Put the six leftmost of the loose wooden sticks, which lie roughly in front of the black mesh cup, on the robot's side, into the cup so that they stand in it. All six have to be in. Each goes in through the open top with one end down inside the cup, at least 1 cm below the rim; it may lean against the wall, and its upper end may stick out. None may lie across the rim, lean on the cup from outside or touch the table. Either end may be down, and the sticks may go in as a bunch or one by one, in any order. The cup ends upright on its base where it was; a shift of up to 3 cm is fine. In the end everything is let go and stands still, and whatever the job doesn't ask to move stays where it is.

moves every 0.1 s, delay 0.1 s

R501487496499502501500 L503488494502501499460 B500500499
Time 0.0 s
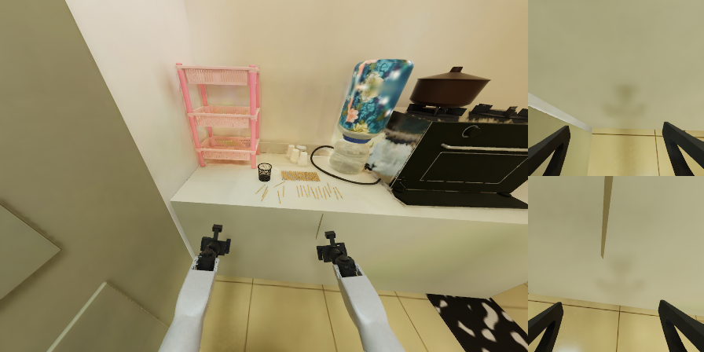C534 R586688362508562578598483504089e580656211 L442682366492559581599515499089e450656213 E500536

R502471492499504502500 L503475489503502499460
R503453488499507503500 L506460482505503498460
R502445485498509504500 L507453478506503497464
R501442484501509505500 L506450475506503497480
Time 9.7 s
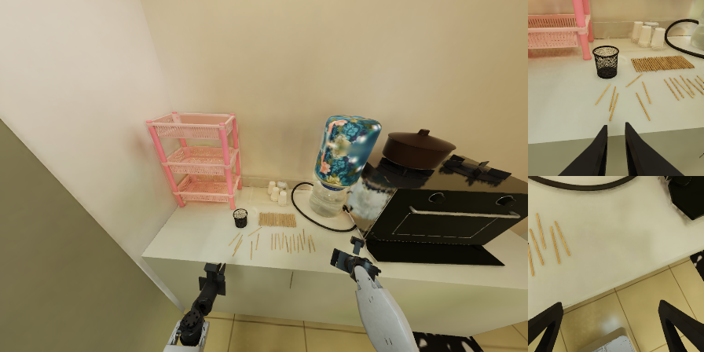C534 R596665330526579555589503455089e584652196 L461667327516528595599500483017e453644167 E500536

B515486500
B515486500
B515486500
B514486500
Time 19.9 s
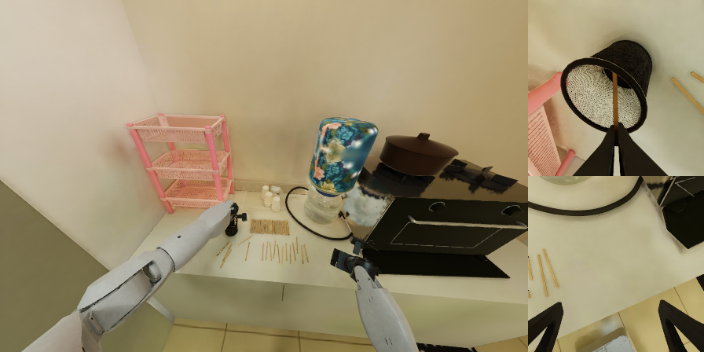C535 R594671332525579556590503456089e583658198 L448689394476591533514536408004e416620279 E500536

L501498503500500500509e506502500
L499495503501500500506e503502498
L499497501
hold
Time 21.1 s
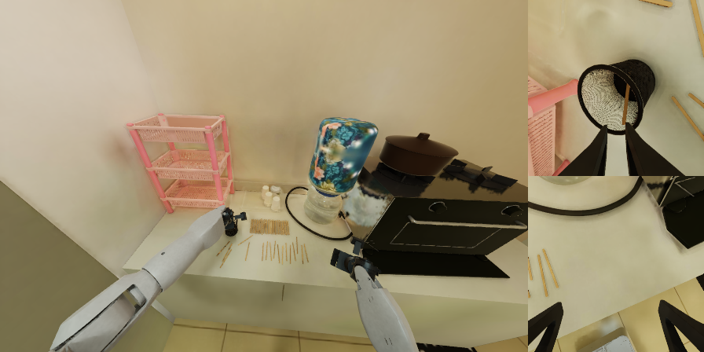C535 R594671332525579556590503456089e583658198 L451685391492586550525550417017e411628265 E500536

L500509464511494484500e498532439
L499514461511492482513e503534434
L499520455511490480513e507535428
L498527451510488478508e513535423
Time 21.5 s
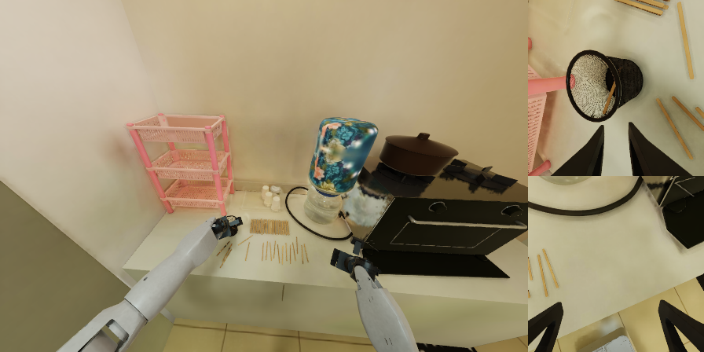C535 R594671332525579556590503456089e583658198 L449687383501581559538554425026e409636250 E500536

L496531448510486476500e518534419
L496527456507488481500e516527433
L494529454507487480500e520526431
L493532452507486479500e524524429
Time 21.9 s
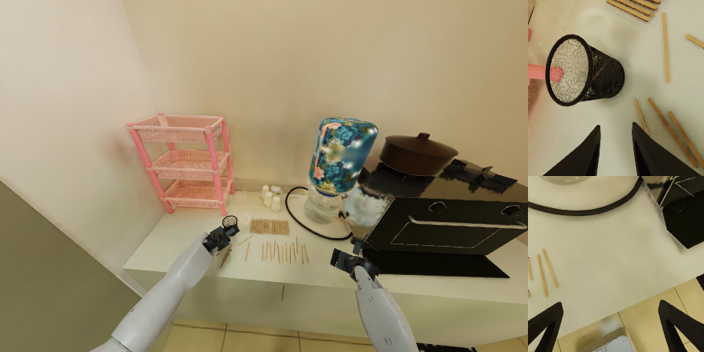C535 R594671332525579556590503456089e583658198 L449693373509575566554552433030e412644234 E500536

L495526461505489483500e520517444
L496528459505488483500e522515444
L497528460505489483500e523512448
L500521470503493488500e518508463
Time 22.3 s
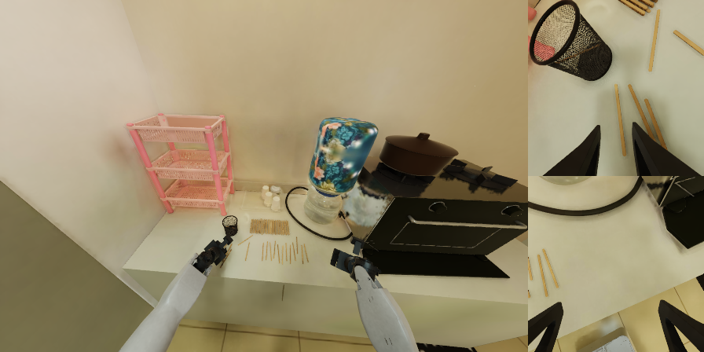C535 R594671332525579556590503456089e583658198 L447700362514567573572544446030e418650216 E500536

L501518475502494491500
L500510484503494492500
L497507486503494492500
L499508486502496493500
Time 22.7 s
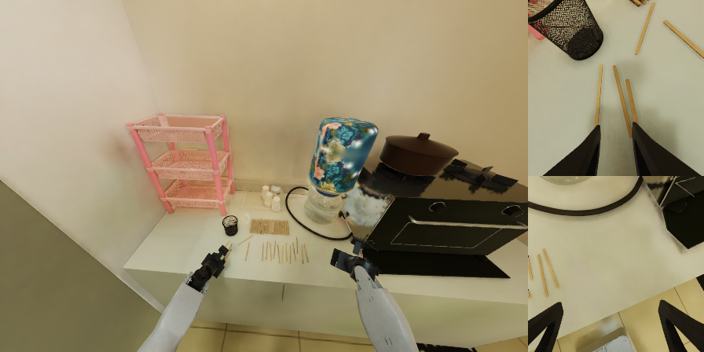C535 R594671332525579556590503456089e583658198 L446707353517562577582535454030e424652205 E500536

L499505491501498496500
L498503494501498497500
L497501496502497497500
L497502495502497497500
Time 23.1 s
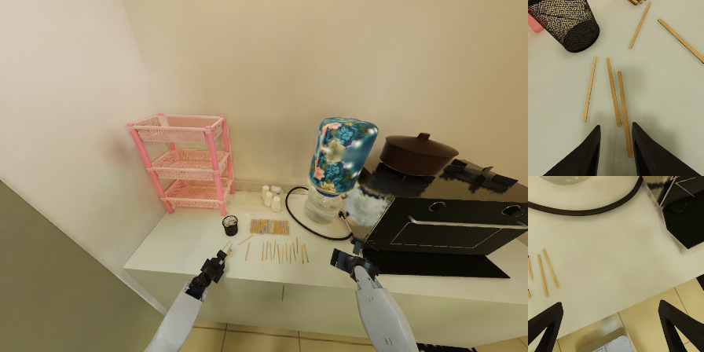C535 R594671332525579556590503456089e583658198 L447709349518559579585531457030e427653200 E500536

L500506492501498497500
L498505492501497497500
L496503494501497497500
L497501496
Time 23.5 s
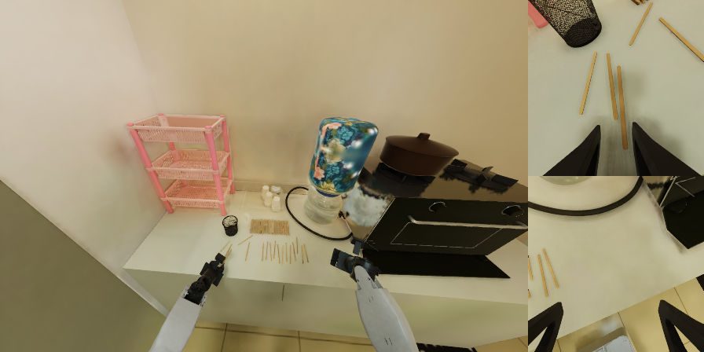C535 R594671332525579556590503456089e583658198 L446711347518556580587528460030e429653198 E500536

L498500499
L498499501
L498498501
L498497501
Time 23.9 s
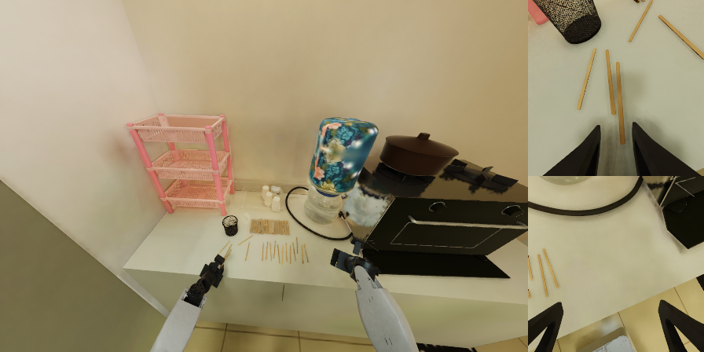C535 R594671332525579556590503456089e583658198 L446712346519556580588527461030e430654197 E500536

L498497501
L499498501
L500498501
L500498500
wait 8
L500501500500499500500
L501504500
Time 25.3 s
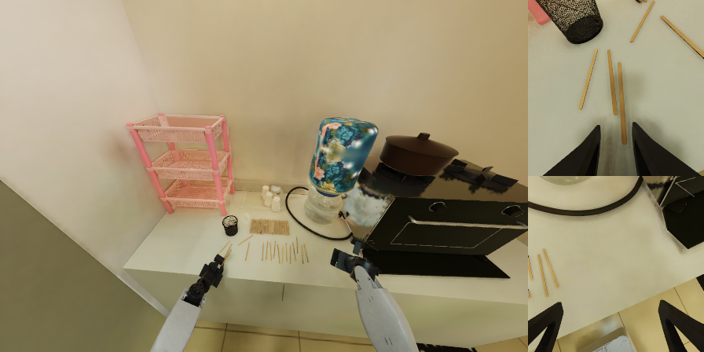C535 R594671332525579556590503456089e583658198 L446711346518556581588528462030e430654197 E500536

L502506500
L502506500
L501504501
L502503502
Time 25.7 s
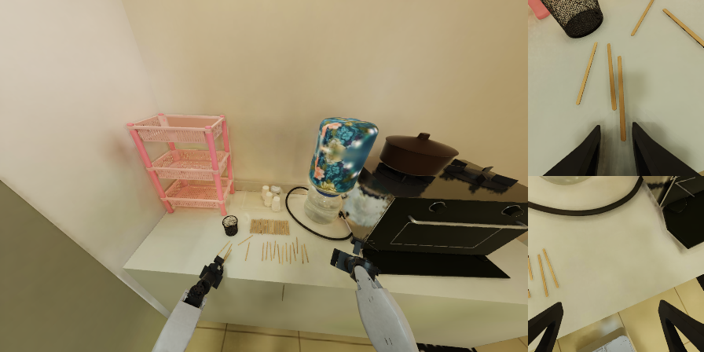C535 R594671332525579556590503456089e583658198 L445714346517556581589527462030e431654197 E500536

L502504501
L502505500
L502505499500500500470
L502506499499499500470
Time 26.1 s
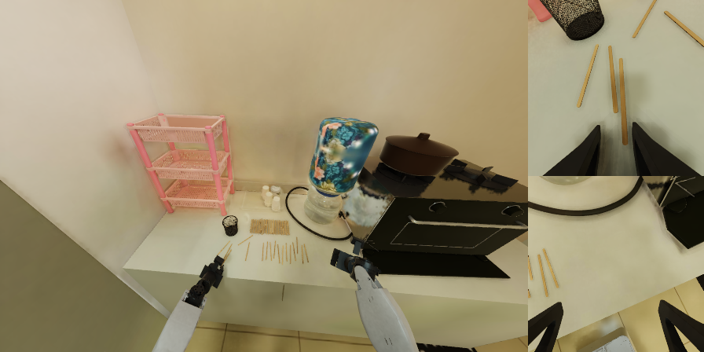C535 R594671332525579556590503456089e583658198 L445714346518554582589528463023e431654197 E500536

L501496501499501502484
L502485502498503503500
L500473508498505507500
L497462515498507510500
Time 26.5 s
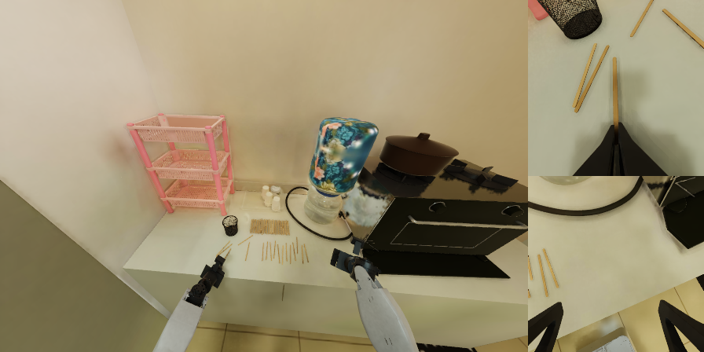C535 R594671332525579556590503456089e583658198 L446713346517557581588529461004e430654198 E500536

L493456522497508513497
L491452528497509515497
L492451529497510515497
L491451530497510515497
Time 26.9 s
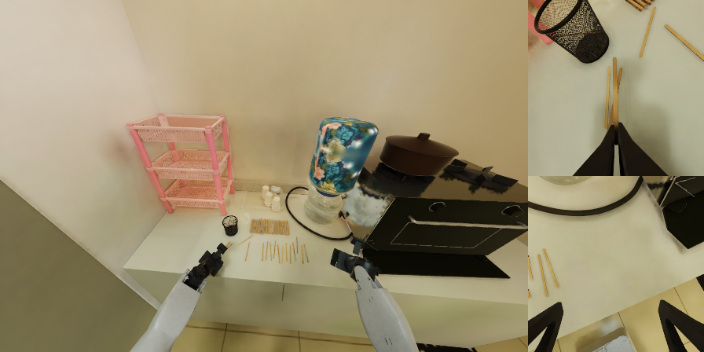C535 R594671332525579556590503456089e583658198 L444698354515564575577540450004e419650206 E500536

L490454530496509515497
L490458530495509515497
L490462531495509515497
L490466531495508516497
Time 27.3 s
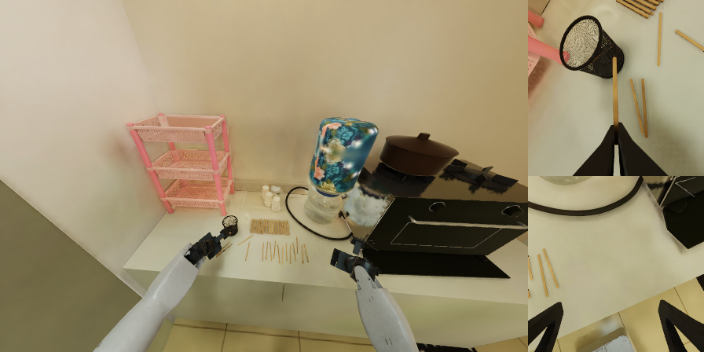C535 R594671332525579556590503456089e583658198 L443684363512573567560549437004e406643222 E500536

L490471531494507515497
L490473531493507515497
L490475529494507514497e491477543
L490476527495506513497e495480538
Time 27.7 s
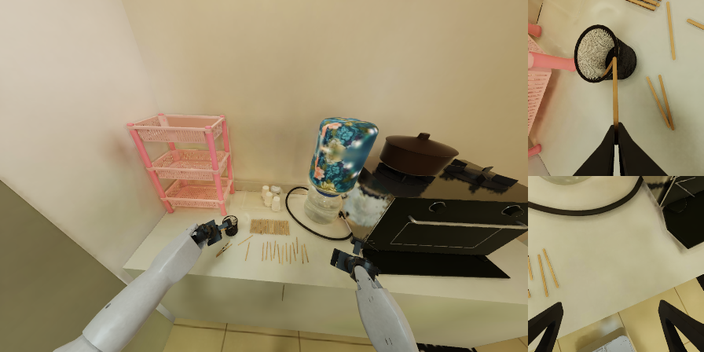C535 R594671332525579556590503456089e583658198 L441677372505580560543552426004e399635238 E500536

L493481519499503507497
L497489509
hold
L500503497
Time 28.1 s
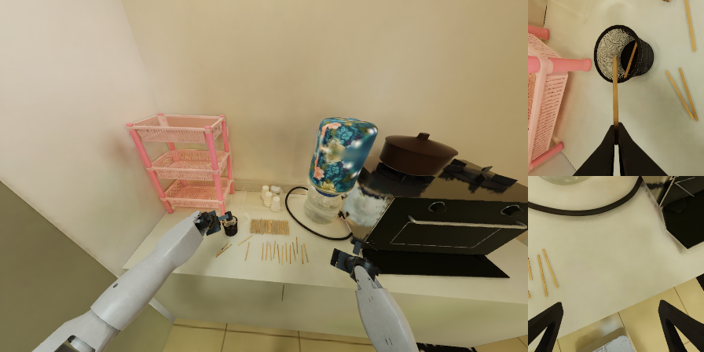C535 R594671332525579556590503456089e583658198 L439671378500581558536554424004e398630246 E500536

L500501498
hold
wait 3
L504502508496501504497
L508504517493503508497
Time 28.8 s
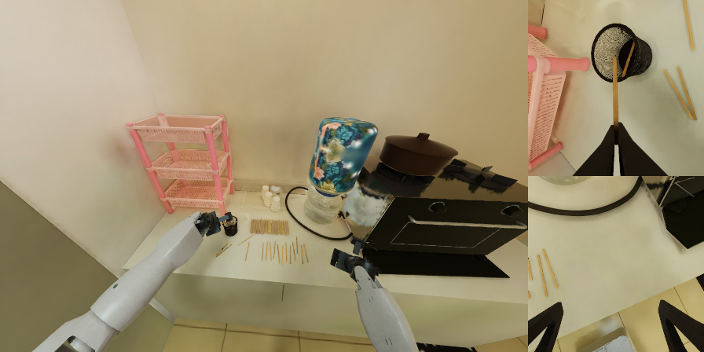C535 R594671332525579556590503456089e583658198 L439673378500583556535553423004e399630247 E500536

L511499530492504511497
L514494539493505512497
L517502538491504513497e535489552
L519513535489504514497e543491552
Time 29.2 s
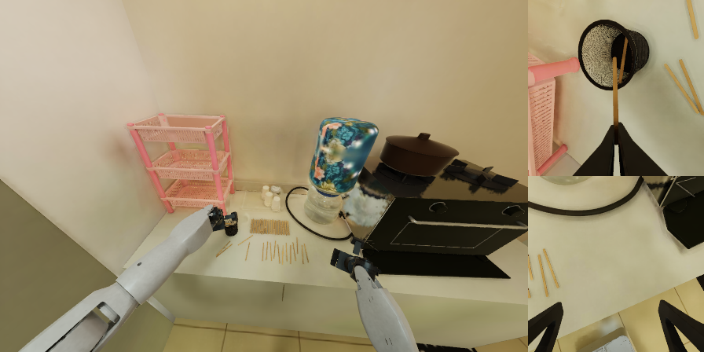C535 R594671332525579556590503456089e583658198 L441677385489589545523547415004e404626260 E500536

L518507524494503508497
L517508517495502505497
L511516513494501506497
L503518511495500506497
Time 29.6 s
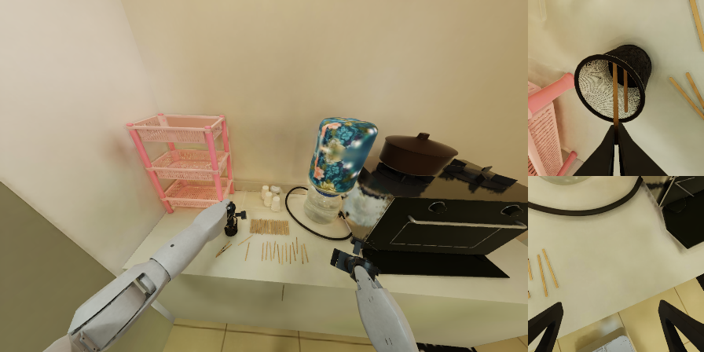C535 R594671332525579556590503456089e583658198 L448685393480591536514539409004e416625273 E500536

L506511507498500503497
L505503504499500501514
L504498503500500500509
L501495503501500500506e504501500
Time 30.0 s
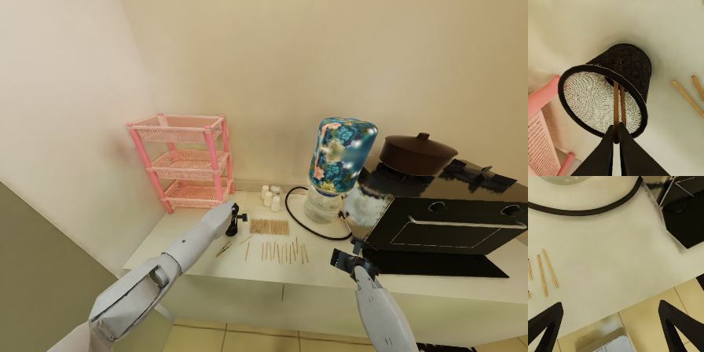C535 R594671332525579556590503456089e583658198 L448690394476592532513535407009e421625277 E500536

L501495502
L501497501
L502499499
L501495499503500497505
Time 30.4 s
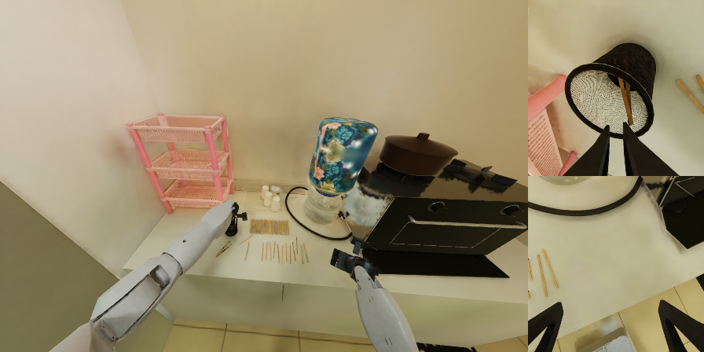C535 R594671332525579556590503456089e583658198 L448689395476591533513536408013e422625277 E500536

L501492498507500493505
L501493490511498489500
L495496482512496488500
L496503472511495487500
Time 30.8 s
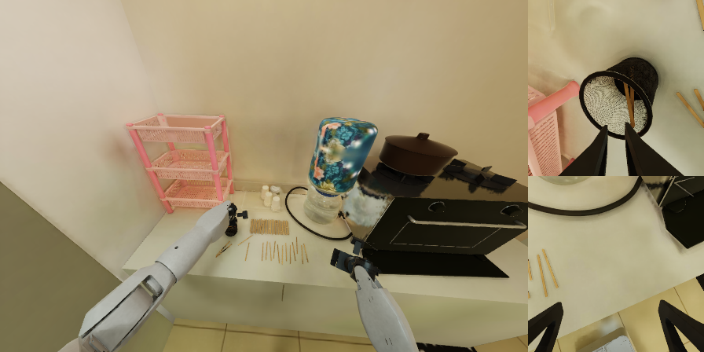C535 R594671332525579556590503456089e583658198 L451685394487589543519545413016e419629270 E500536

L500507467510495486500
L502508466511494485514e499531443
L502508465512492484514e506532439
L503514464511490483508e514534437
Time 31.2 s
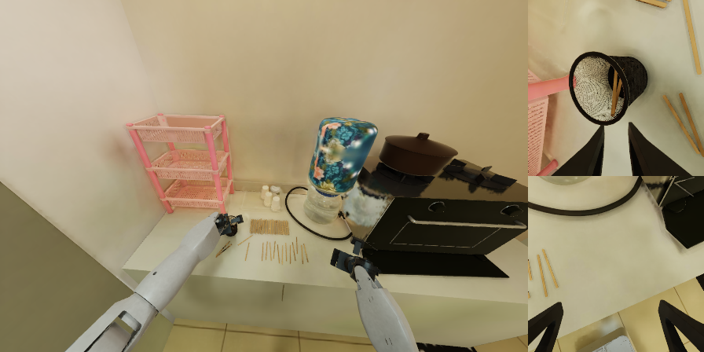C535 R594671332525579556590503456089e583658198 L448686386497584555533553422026e414637254 E500536

L503521461511488480500e521534433
L500528459510486479500e527534432
L498532459510484478500e533532432
L497535458509483477500e537529432
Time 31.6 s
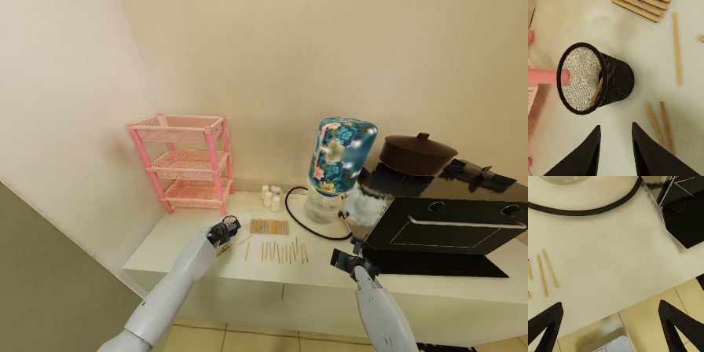C535 R594671332525579556590503456089e583658198 L449690378505577564550553432030e419646238 E500536

L497537458509483477500e541526435
L497538458508483477500e543522438
L498536461507484479500e542517445
L500527470504489486500e531510462
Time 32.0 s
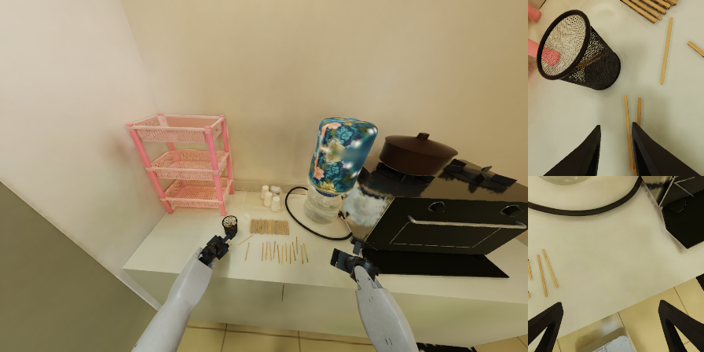C535 R594671332525579556590503456089e583658198 L447699367511567574573545449030e430654220 E500536

L503520477502493490500
L503510487504494491500
L494505492504493493500
L496508490502495495500
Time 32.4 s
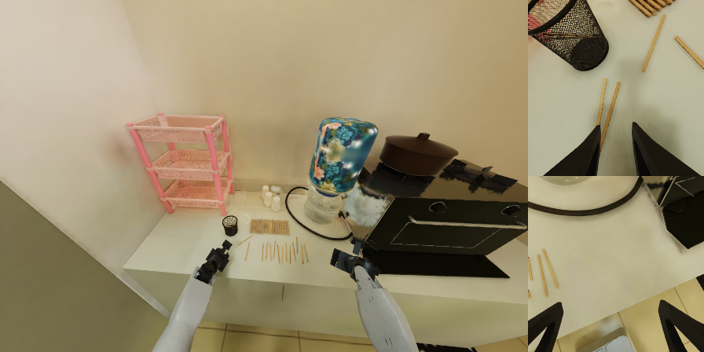C535 R594671332525579556590503456089e583658198 L449706360513561578585535460030e440657209 E500536

L498506492501497497500
L498505494501497497500
L498503496502497496500
L496503495502496497500
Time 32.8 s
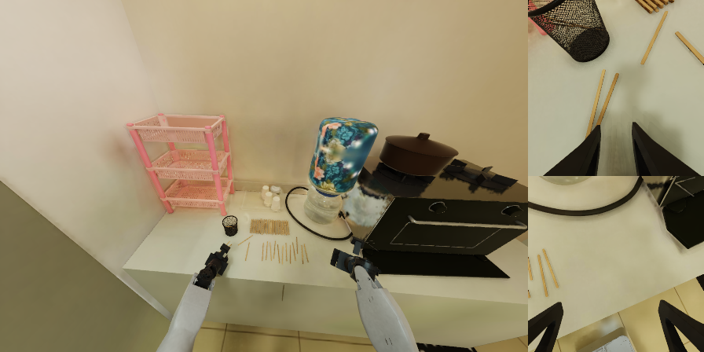C535 R594671332525579556590503456089e583658198 L448709357513558580588531463030e443657206 E500536

L497505493501496497500
L498506493501497496500
L497504495501497497500
L496501497
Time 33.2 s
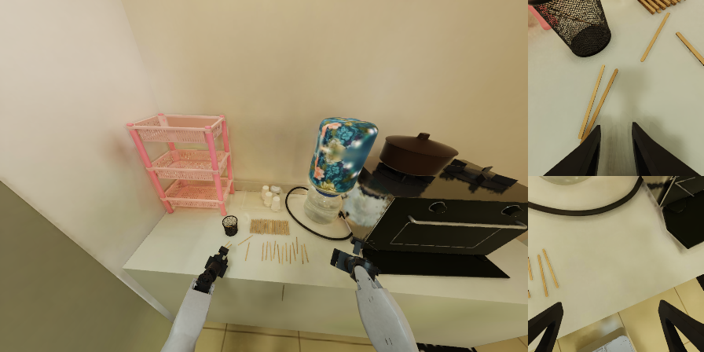C535 R594671332525579556590503456089e583658198 L448711355513556582590527467030e445658204 E500536

L496499499
L497498500
L497498500
L496498500
L497498500
